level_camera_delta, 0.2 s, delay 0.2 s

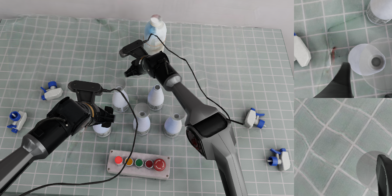R -15 809 533, -30 81 50, 86 1 51, 8. L -128 688 290, 7 91 42, 99 0 -16, 67. Camera 861, 3 90 44, 100 -3 0

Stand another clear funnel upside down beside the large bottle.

R500500500500500500493 L500512508501499501501
